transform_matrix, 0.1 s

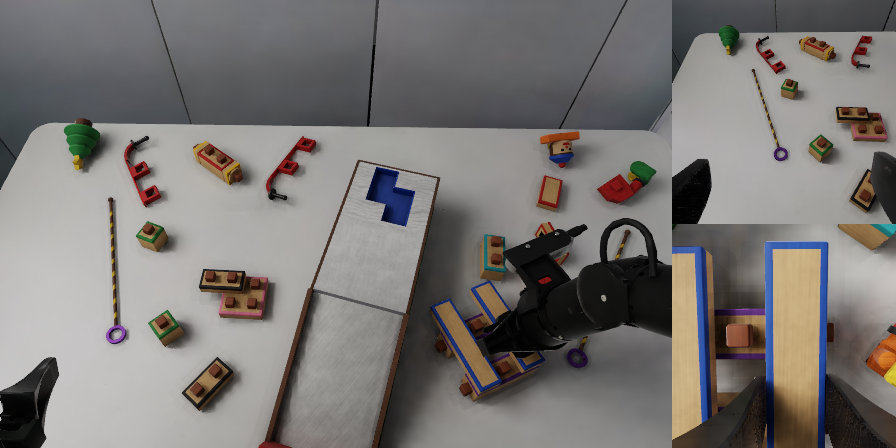R 230 -228 55, 23 11 -97, 39 -92 -1, 31. L 99 308 248, 85 4 -52, 6 -100 3, 94. Camera -35 5 665, 58 1 -81, 1 -100 0
right matrix: 0.889 0.394 0.232 0.230 0.378 -0.919 0.113 -0.228 0.258 -0.013 -0.966 0.055; gripper: 0.031
left matrix: 0.519 0.064 0.853 0.099 0.061 -0.997 0.038 0.308 0.853 0.032 -0.521 0.248; gripper: 0.094

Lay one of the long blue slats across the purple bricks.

right matrix: 0.886 0.402 0.231 0.231 0.387 -0.916 0.108 -0.230 0.255 -0.006 -0.967 0.052; gripper: 0.017
left matrix: 0.518 0.064 0.853 0.100 0.061 -0.997 0.037 0.308 0.853 0.033 -0.521 0.248
